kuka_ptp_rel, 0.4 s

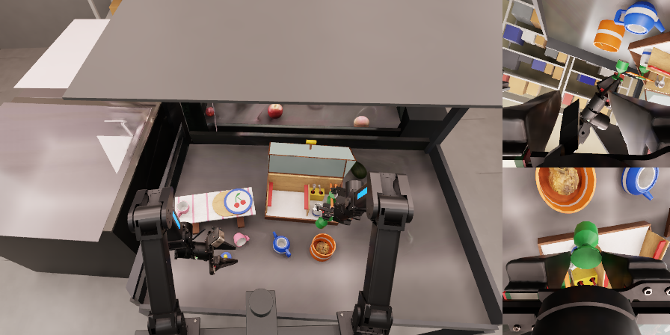R joints -10 136 65 -6 -19 3, 397 -262 167, 25 28 -93, 14 94 32, 42. L joints 3 135 44 -6 67 81, 249 106 220, 1 -93 -37, 94 13 -31, 51. Camera -84 30 1219, 57 0 -82, -3 -100 -2

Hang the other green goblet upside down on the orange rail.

R: PTP_REL {A1 0.14, A2 1.71, A3 1.47, A4 3.04, A5 7.00, A6 -1.38}
R: GRIP(28.9)
L: PTP_REL {A1 0.08, A2 0.07, A3 -0.02, A4 -0.02, A5 0.01, A6 0.04}
L: GRIP(50.9)
